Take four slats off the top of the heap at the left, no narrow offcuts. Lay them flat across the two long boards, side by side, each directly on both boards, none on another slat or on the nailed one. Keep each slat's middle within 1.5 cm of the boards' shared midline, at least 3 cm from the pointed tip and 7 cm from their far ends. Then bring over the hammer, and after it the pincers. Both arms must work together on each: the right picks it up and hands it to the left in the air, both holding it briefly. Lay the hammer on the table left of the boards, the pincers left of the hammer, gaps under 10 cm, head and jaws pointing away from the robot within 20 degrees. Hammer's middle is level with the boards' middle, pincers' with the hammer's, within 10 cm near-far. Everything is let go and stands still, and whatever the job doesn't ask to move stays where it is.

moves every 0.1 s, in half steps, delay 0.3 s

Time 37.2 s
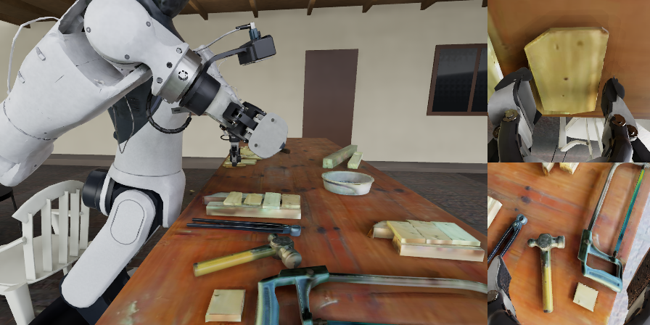C513 R512519357578557525530501405121e398520365 L490579590500600500496500400066e450449603

R500500500500500500460 L500500500500500500487
R500500500500500500460 L500500500500500500487
R500500500500500500470 L500500500500500500487
R500500500500500500486
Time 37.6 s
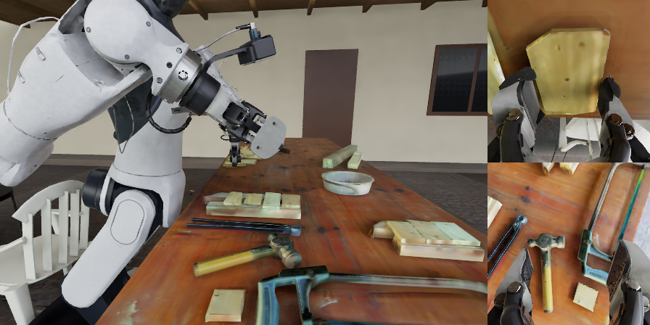C513 R512519357578557525530501405072e398520365 L490580591500600500497500400059e450449603

R500500500500500500495
hold
hold
hold
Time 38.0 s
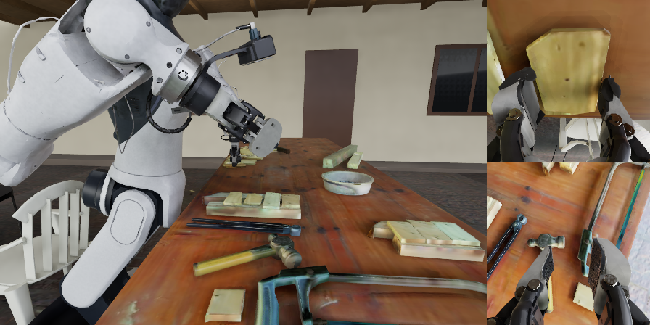C513 R512519357578557525530501405036e398520365 L490580591500600500497500400059e450449603

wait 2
L500490500
L500480500
Re486480490 L502454494
Re482476489 L502436488
L508426450500512500490
L511426416500522500490
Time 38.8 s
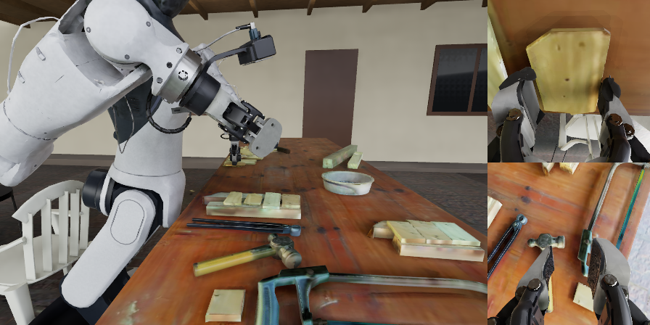C513 R512519358578557525530502405035e398520365 L490577590500600500497500400059e450446602

L520448383498534498490
L522470373498540498490
Re486480490 L517488365496544498490
Re486478490 L515494367498546498490
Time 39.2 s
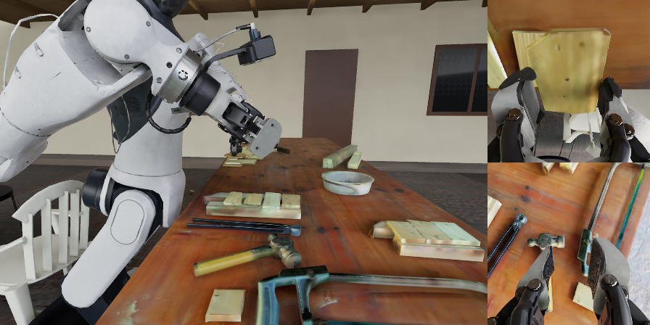C513 R512519357578557525530501405035e396517364 L492563579499600501487501401059e449438598

L512498372498548500490
L509500370494548500490
L501502370496552500490e640476439
L493504358500562502490e671450402
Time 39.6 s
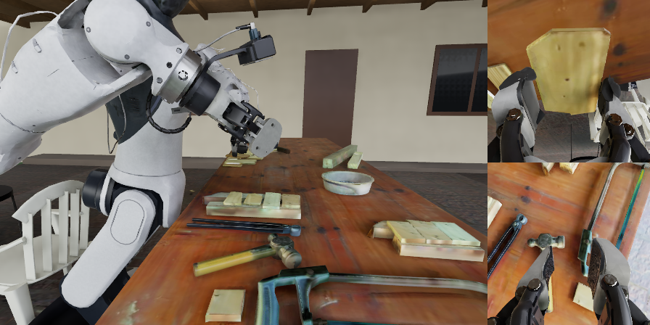C513 R512519357578557525530501405035e395515363 L495561555500600502457502410059e456448601

L481508351500566504490e664466386
L477506369498560504490
R502516508498500506500 L478504385500552502490
R505532518496498510500 L480502385500552500490
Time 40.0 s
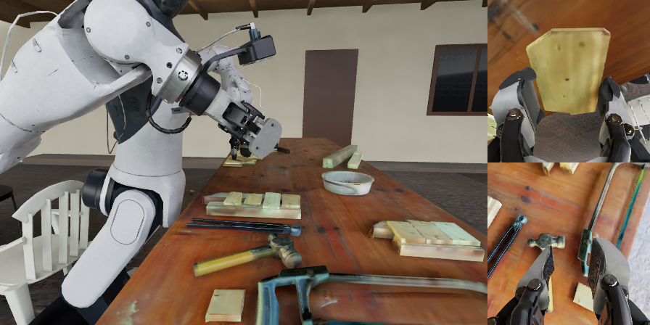C513 R512519357578557525530501405035e395515362 L497560531501600500429501429059e476450591

R505554532491496522500 L476500383500552500490
R505568538487496532500e517452459 L472500383500552500490
R503570542485492537500e530436447 L468500381500550500490
R501570538485492541500 L464502381500548500490
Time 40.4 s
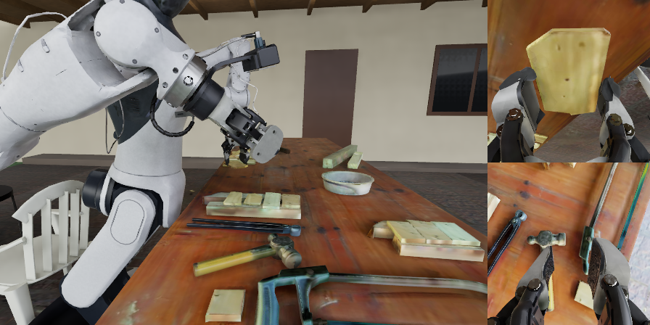C513 R513523359575562524530501404035e395512361 L493561507500600500408500461059e497448568

R499568534483492541500 L462502377498544500490
R501564532483492541500 L460502373498542500490e514526373
R499566530483494541500 L460508371500534500490
R497566528483494541500 L457514367500528500490
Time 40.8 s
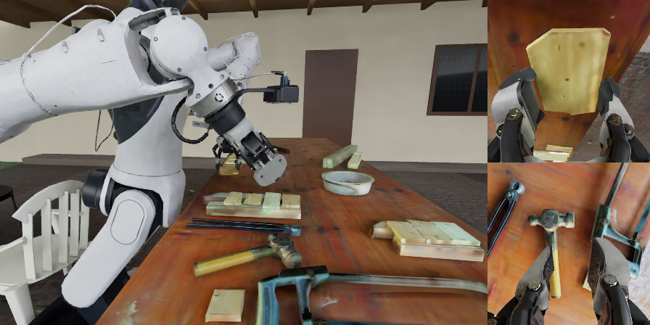C513 R514536366556581519532500405035e403501351 L486561484500600500400500494059e506450543

R495572528483492541500 L466532399498516500490
R493576524483492541500 L478546429
R489580520485494533500 L493548468e488524450
R487582518487496526500 L502544490e491512468
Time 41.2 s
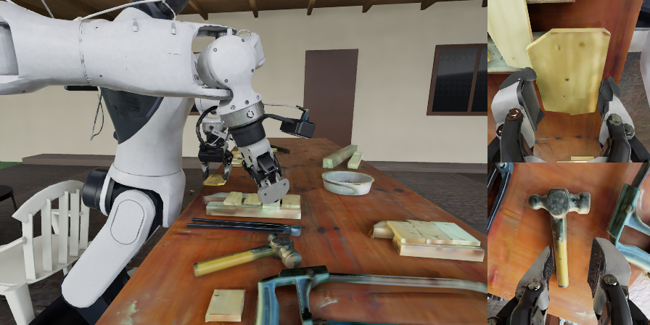C513 R514549373531594512536500407035e420482343 L478563459500600500401500516059e507455519

R482566513493498516500 L510530502
R486546506498498506500 L510520502
R492524500 L508512498
R496510498 L506508500
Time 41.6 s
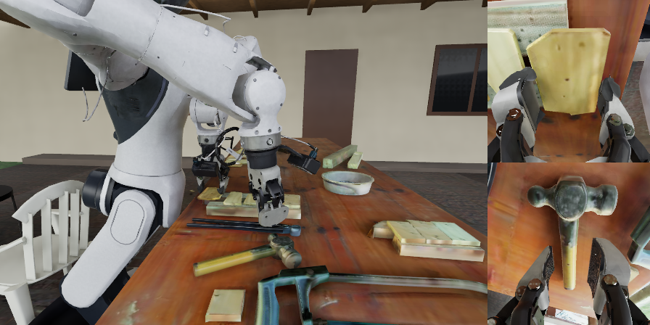C513 R513563378511599504539500408035e441466345 L476571453500600499402500517059e505460509

L504504500
Le496494492
Le496492492
hold
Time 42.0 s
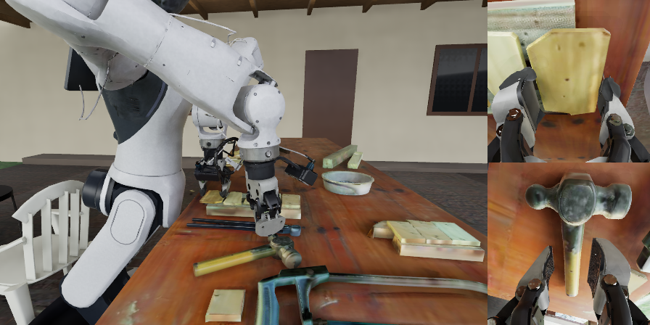C513 R511567378510599504539500408035e444466345 L478574453500600499401500517059e505461509

hold
hold
hold
R490508496498500504500 L500500500502500500514
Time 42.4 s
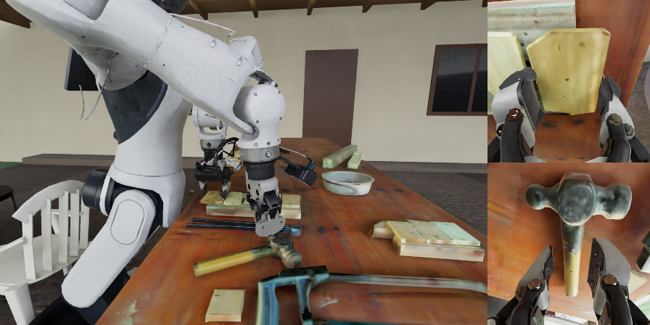C513 R511567378510599504539500408035e444466345 L478574453500600499402500517059e504461508

R482518491496502508500 L498500500500500500506
R480536489492504514500 L498486500
R484548491493504516500 L498472500
R490544496496502510500 L504448506
R496536498 L506430512
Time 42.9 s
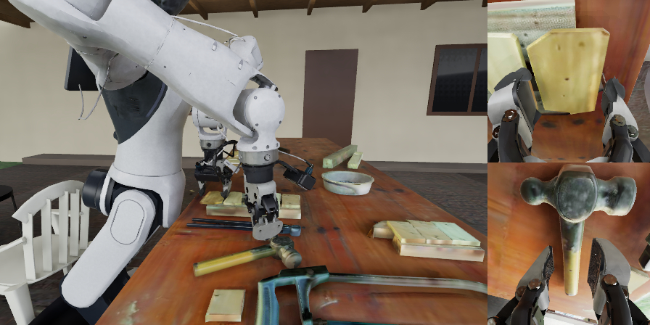C513 R509570377506600502538500408035e446466346 L478574453500600500402500518066e504460508

R500526500 L510438514
R500520502 L508456514
R500512502 L504480510
R500508502 L500492504
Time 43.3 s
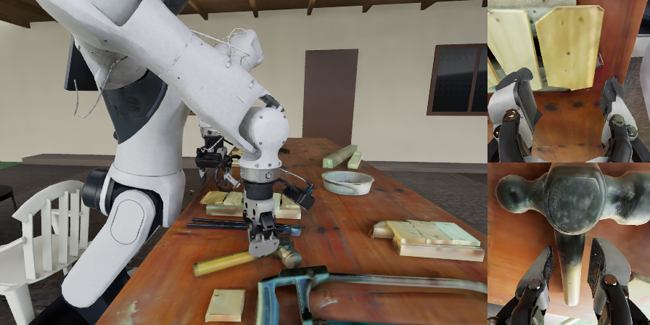C513 R508578376500600500537500407035e452467348 L479563455500600500401500517065e504454512

R502504500
hold
hold
hold
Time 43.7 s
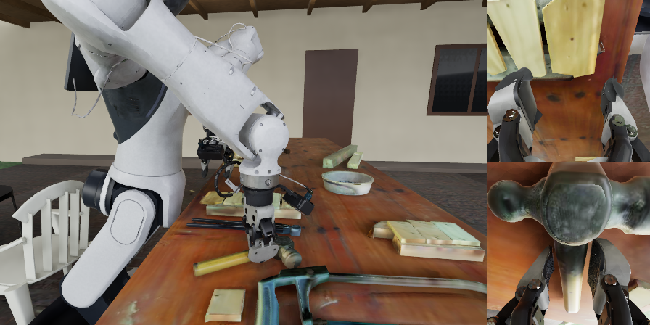C513 R507581376500600500537500407035e454468348 L480560456501600499402501517065e504451516

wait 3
R500500500500500500474 L512494506494492510486
R500500500500500500474 L524488509489484518486
R500500500500500500481 L537484515481474527490
R500500500500500500481 L535484517477470531500
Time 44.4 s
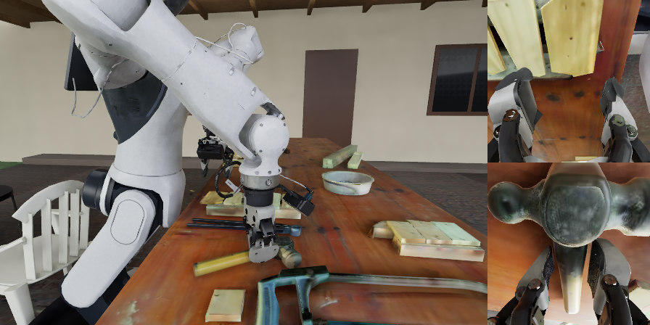C513 R508581376500600500537500407032e454468348 L480559456499600499401499517063e505451518

R500500500500500500481 L535484517475466535500
L531486515475468535500
R500484500 L532488513475466535500e493520586
R500468500 L530488513475466535500e489516574
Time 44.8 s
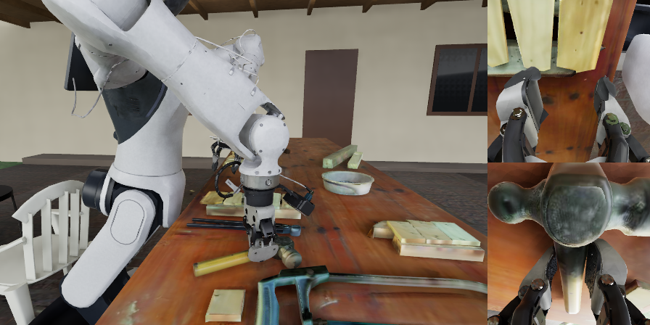C513 R508581376500600500537500407029e454468348 L486555458481597483402481501051e508453535

R506432504506502500490 L535490515477466535500
R508404506512502500490 L534490513475466535500
R521388527530508499490 L532492511475466535500
R530384549544512498490 L528492513475466535500e485514541
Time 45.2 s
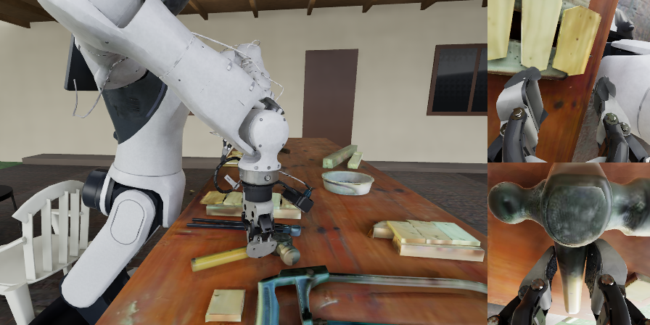C513 R506577376498600500537501407029e451467348 L491552460464584460412455486051e507458553

R536404565550514500490 L530492511475468535500e489506528
R539424577552514502490 L535494517479468535500
R537448583552514504490 L534492513477466535500
R535462587554514504490 L530492513477468535500e491522520
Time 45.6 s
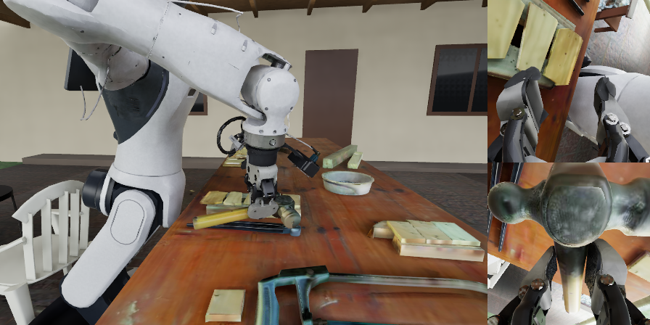C513 R508557384496597524531524408029e444466345 L496548462456563436431431479051e504464564

R533474587554516506490 L530492511477468535500e496514510
R531478587554514506490 L534494513477468535500
R533480587556514506490 L534492513477468535500
R533480589556514506490 L534492513477468535500e496526506
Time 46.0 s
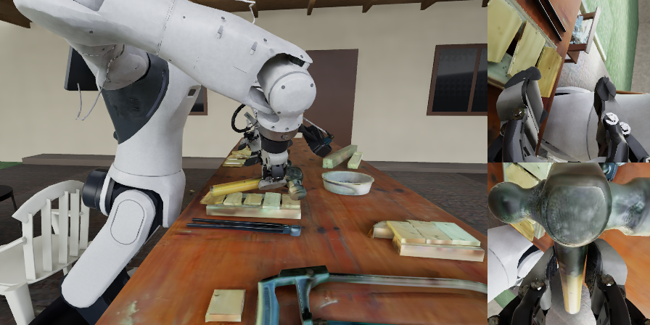C513 R515547401498580559520559421029e447467346 L502544463460539417456413480051e501469570

R531482591554514506490 L538486505477470535500e500522496
R529480595554514506490 L540490503479470535500
R530480601554514506490 L531490485483478525500
R530482607554512506490e567532542 L521492471489486516500
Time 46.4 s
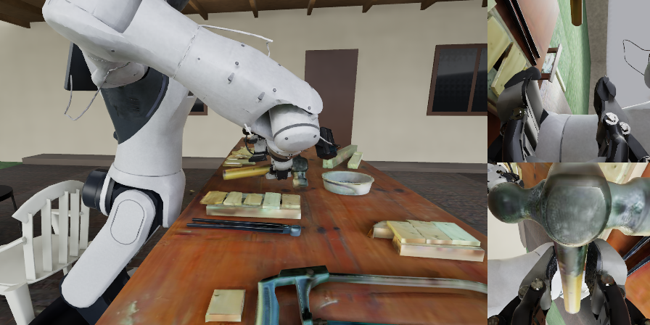C513 R522543419502551586510586449029e455472349 L510540465474514405483402491051e500473572

R528482617550510506490e576530551 L507496468496496508500
R526490621542510507490 L497504476
R520492607526506503490 L500506488
R513492594510500500490 L500504494
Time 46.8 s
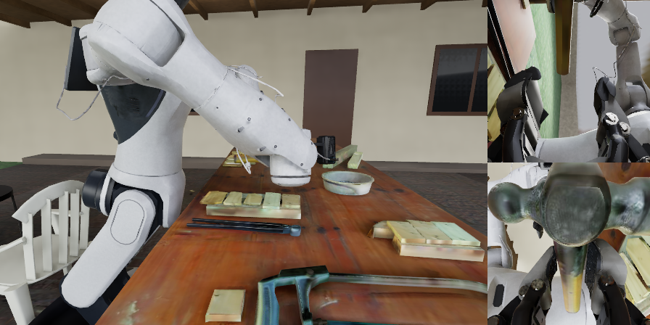C513 R528539440511515598502599485029e465479354 L516537461486500401500400501051e501477569

R512486566e543484541 L502504500e506492490
R508486546e537476537 L500504500e506492490
R505490522 L500504500
R502490508 L502504500
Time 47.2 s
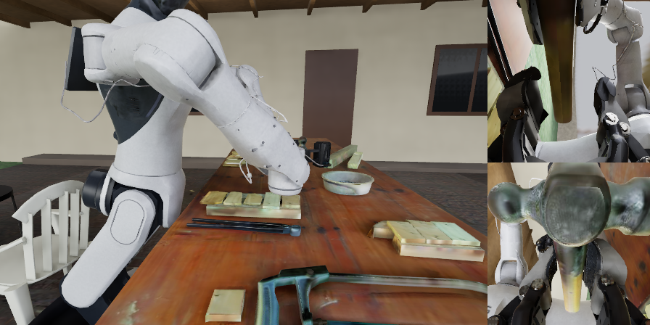C513 R532539459514501599499600499029e476484363 L516537459486499401501400500051e502477567

R504488502
R504488502
R504488502
R502490502
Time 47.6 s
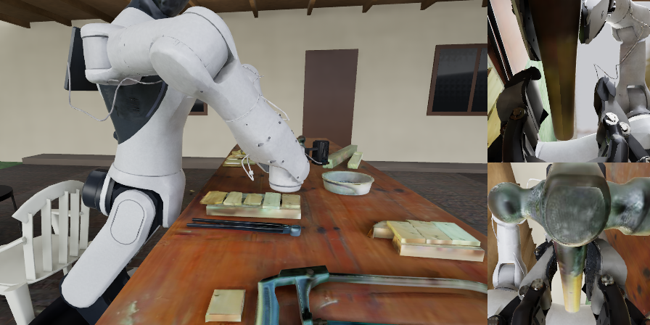C513 R532539463513502599499600498029e480482367 L516537459486500401500400500051e503476566

R502492502
R502496502
R500498500
hold
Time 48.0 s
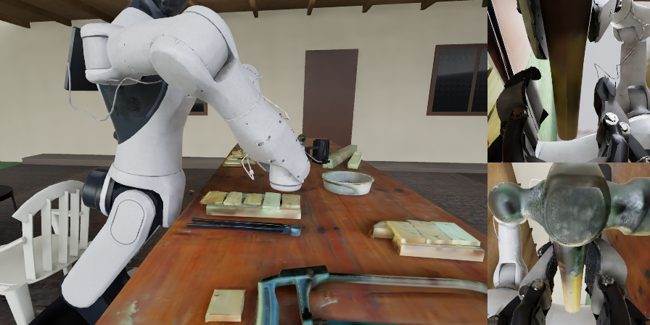C513 R532538463514501599500600499029e480482367 L516538459486500401501400500051e503476566

hold
L500500500500500500460
L500498500500500500460
L500498500500500500470
